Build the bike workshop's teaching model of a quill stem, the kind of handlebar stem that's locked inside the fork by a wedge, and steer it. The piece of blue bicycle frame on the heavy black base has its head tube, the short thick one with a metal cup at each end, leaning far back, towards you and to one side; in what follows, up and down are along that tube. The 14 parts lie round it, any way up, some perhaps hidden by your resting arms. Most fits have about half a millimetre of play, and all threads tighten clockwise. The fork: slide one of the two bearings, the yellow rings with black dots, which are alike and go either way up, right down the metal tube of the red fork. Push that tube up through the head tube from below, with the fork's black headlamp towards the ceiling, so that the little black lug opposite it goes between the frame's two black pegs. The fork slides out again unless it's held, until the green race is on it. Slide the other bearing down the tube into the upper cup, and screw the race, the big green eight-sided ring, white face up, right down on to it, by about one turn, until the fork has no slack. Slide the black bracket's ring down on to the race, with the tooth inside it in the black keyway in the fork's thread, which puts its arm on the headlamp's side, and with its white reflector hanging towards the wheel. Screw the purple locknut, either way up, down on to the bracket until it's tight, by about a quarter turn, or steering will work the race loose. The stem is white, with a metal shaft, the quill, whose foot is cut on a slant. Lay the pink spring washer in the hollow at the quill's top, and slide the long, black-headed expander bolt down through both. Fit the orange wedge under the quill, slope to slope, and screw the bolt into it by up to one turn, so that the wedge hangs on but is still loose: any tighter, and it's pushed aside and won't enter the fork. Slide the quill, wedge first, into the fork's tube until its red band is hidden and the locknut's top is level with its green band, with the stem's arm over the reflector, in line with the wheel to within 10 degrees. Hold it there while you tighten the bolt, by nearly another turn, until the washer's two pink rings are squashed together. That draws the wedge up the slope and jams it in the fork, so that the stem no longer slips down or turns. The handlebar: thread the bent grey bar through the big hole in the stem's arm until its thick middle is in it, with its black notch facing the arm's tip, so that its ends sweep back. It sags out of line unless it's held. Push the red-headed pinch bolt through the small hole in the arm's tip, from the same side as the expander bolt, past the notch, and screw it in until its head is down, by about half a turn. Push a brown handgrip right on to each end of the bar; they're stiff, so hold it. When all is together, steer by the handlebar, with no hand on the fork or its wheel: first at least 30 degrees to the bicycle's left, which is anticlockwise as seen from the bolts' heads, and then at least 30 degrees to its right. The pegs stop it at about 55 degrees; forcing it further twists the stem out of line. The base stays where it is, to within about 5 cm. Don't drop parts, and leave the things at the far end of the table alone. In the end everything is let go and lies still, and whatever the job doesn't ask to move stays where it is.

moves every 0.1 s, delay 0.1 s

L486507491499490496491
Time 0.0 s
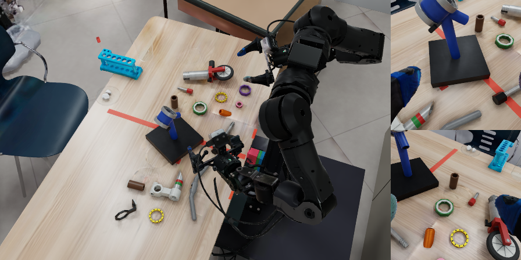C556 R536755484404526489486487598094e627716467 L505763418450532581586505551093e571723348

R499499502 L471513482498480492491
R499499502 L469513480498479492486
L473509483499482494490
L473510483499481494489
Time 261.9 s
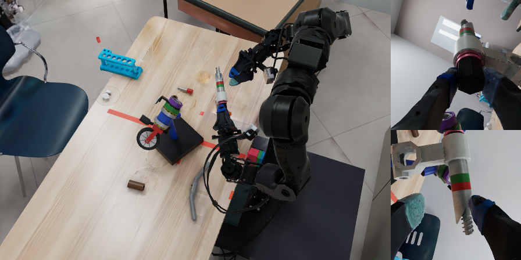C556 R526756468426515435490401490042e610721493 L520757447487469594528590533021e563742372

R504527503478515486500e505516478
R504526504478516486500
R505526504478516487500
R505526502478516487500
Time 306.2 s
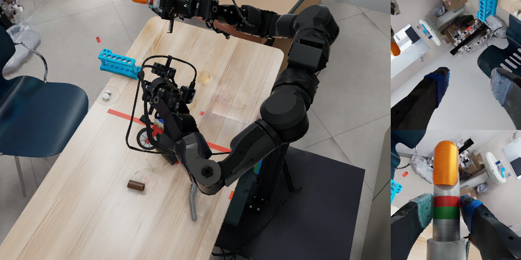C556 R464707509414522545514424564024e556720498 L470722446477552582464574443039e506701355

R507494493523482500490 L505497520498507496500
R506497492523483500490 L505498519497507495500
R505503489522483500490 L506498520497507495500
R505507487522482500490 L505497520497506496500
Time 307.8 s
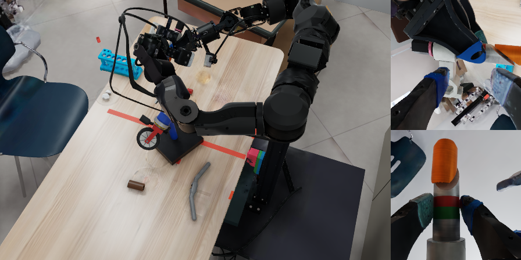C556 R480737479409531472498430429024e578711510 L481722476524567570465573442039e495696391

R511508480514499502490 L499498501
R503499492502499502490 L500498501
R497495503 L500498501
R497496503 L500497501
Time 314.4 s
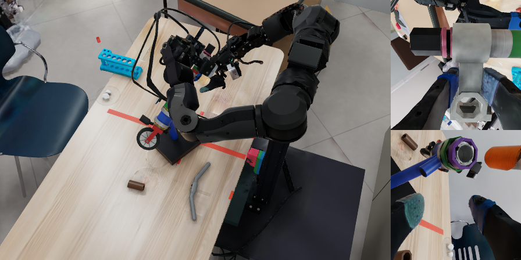C556 R498765464435511424456414525043e576722504 L500731473525573563443564449020e496703388

R495508496 L493516487e503511490
R500502505 L494510493
R501501503 L497505496
R501501503 L499502498
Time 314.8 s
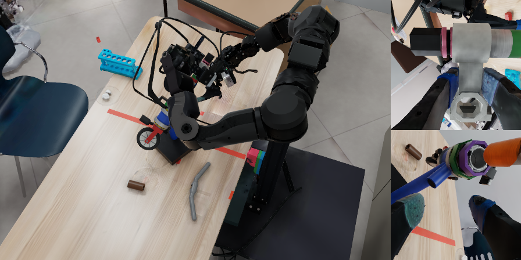C556 R497766462436510424455415527043e572726500 L499735470526574562442564449020e497706386

R501501502 L499502498
L499503498
L499502498
L499502499
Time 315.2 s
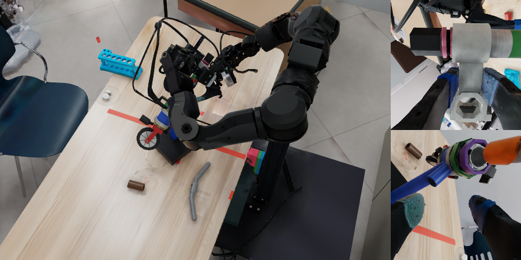C556 R497766462436510424455415527043e572726500 L498735470526574562443563448020e497706385

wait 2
L498501499
L496502499
L495503498
L495505497
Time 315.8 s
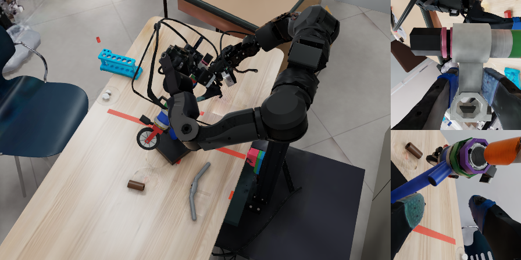C556 R497767463435511424455415527043e572726500 L497735470525574563442564449020e497706385

L497504497
L497504497
L497504497
L497504497
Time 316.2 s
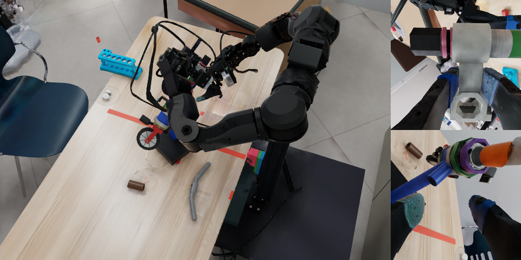C556 R497767463435510424455415527043e572726500 L496737469525573563443564449020e497706384

L498504497
L498503498
L499503498
L500502499
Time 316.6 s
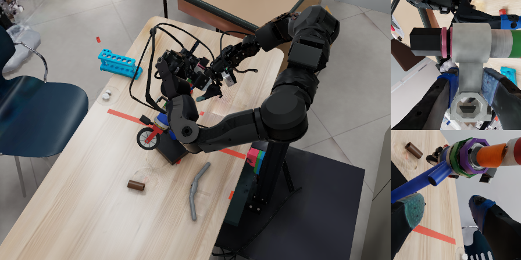C556 R497767463435510424455415527043e572726500 L495737469525573563443564449020e497707384

hold
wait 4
L500499499
L499499498
L498499498
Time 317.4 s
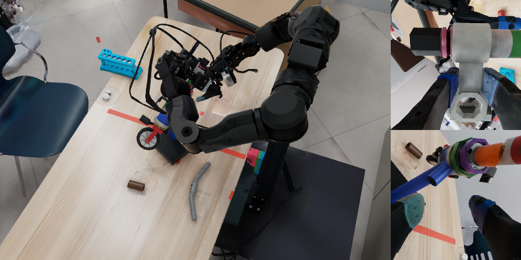C556 R497767463435511424455415527043e572726500 L495738468525574563443564448020e497707384

L497500499
L497500499
L497501498
L497502497
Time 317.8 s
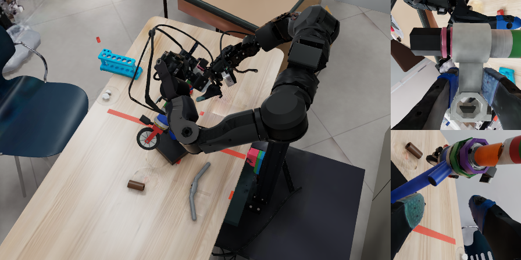C556 R497767463435511424455415527043e572726500 L494738468525574563442564449020e497707383

L496503497
L496504497
L495504497
L495504497
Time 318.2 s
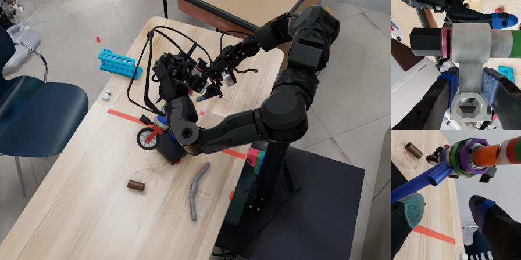C556 R497767463435511424455415527043e572726500 L493739467525574563442564449020e497707383

L496504497
L497503497
L497502497
L498501499
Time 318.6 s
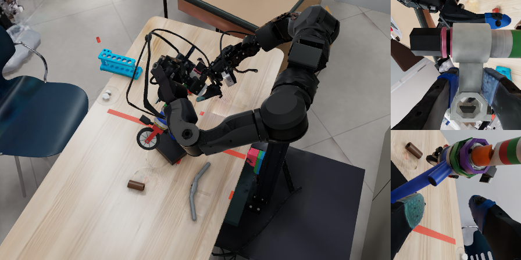C556 R497767463435511424455415527043e572726500 L492740466525574563442564449020e497707382

hold
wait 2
L500501499
L499501498
L498502497
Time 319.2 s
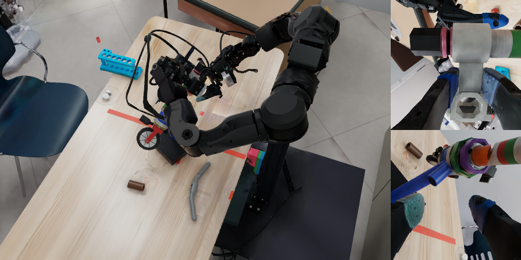C556 R497767463435511424455415527043e572726500 L492740466525574563442564448020e498707382

L498503498
L497503498
L497502497
L496503497
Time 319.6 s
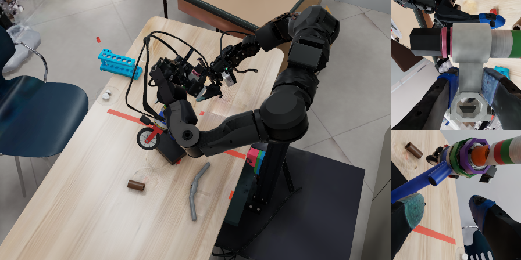C556 R497767463435511424455415527043e572726500 L491741465526573563442564449020e498707381

L495504496
L494505495
L495505495
L494506495
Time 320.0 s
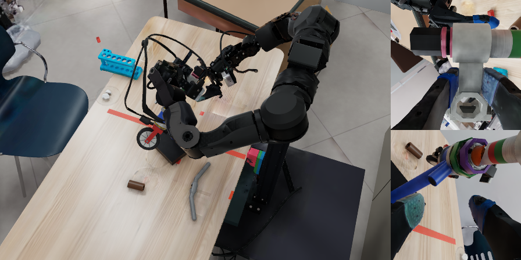C556 R497767463435511424455415527043e572726500 L490742464526573563442564449020e498708381

L494506495
L495504496
L496504496
L496505496
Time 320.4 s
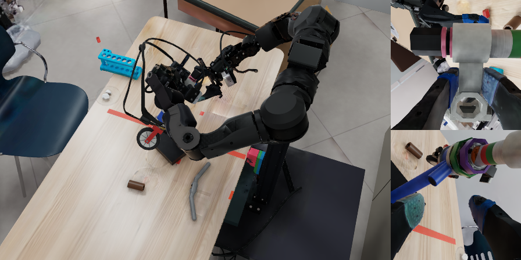C556 R497767463435511424455415527043e572726500 L488744462525574563443564449020e498708380

L496504497
L496504497
L496504496
L496504496
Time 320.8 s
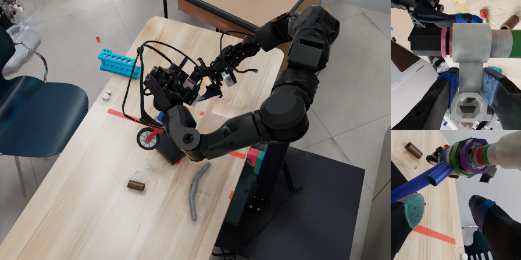C556 R497767463435511424455415527043e572726500 L487746461526574563442564449020e498709380

L495504496
L495505496
L496504497
L496504496
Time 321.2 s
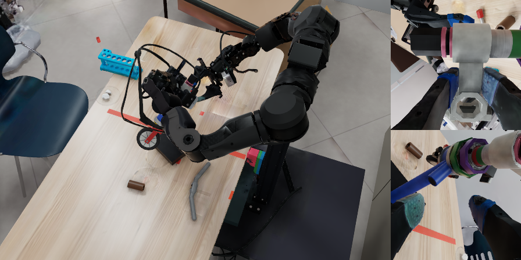C556 R497767463435511424455415527043e572726500 L486747460526574563442564449020e498709379

L496504496
L497503497
L497503497
L498503498
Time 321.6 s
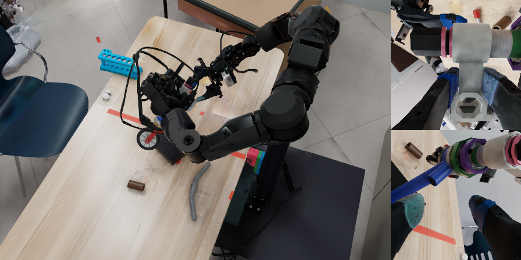C556 R497767463435511424455415527043e572726500 L485749459526574563442564449020e499709379

L498502498
hold
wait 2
R508483508509494505500
R515466515518489510500
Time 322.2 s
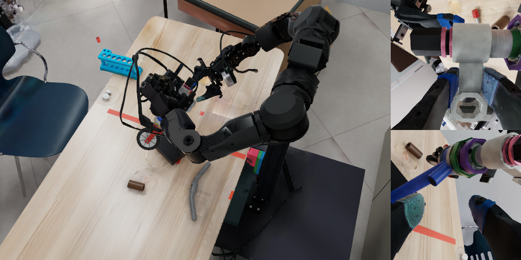C556 R499765463438513422455413521043e574723502 L484749458526574563442564449020e499709379

R513459516523488513500
R510462507523488512500
R506466500523489511500
R504468499524490512500
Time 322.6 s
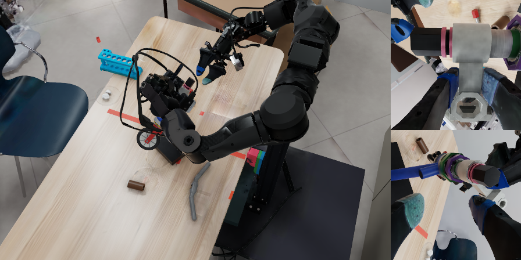C556 R504752469448532421469407483043e579712510 L484749458525574563443564449020e499709379

R501471497524491512500
R499473497525492512500
R497475496525493513500
R496477496525494513500
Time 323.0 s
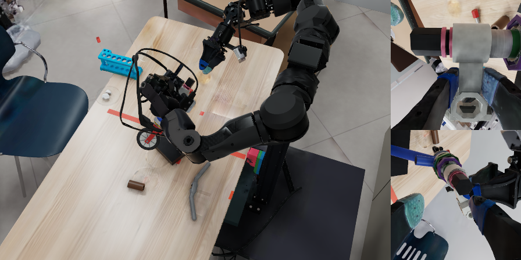C556 R504742469450552430486416448043e582704512 L484749458525574563443564448020e499709379

R496482496525494513500
R495485497524494514500
R491496493518496511500e494506499
R487506488513497508500e487512497
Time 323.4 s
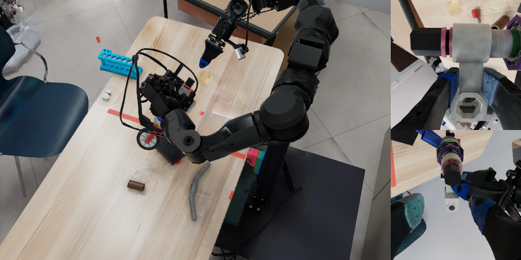C556 R501738469444564447503438421043e582702513 L484749458525574563443564448020e499709379

R492506487505497504500
R498501493
hold
hold
